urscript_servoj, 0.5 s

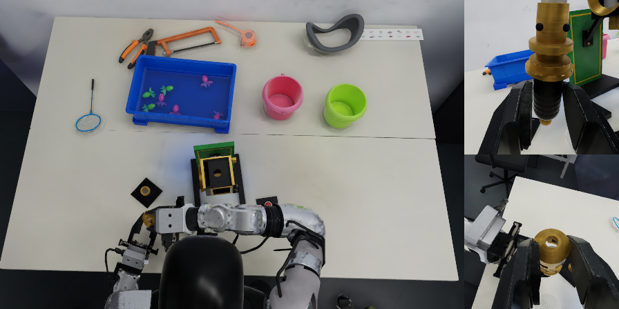R joints -70 -28 56 -30 52 45 5, 185 142 219, 2 91 -42, 97 9 23, 29. L joints 18 20 -7 12 -6 -56 -6, 208 166 114, 94 -28 17, -25 -95 -19, 25. Camera 24 -32 1079, 35 0 -94, 2 -100 1
servoj([-1.2300, -0.4904, 0.9822, -0.5227, 0.9108, 0.7879, 0.0902]) # right
rq_move(167) # right
servoj([0.3153, 0.3533, -0.1159, 0.2106, -0.1022, -0.9758, -0.1116]) # left
rq_move(179) # left

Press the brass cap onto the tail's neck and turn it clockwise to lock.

servoj([-1.2205, -0.4480, 1.0160, -0.4658, 0.8505, 0.7355, 0.0944]) # right
rq_move(255) # right
rq_move(255) # left
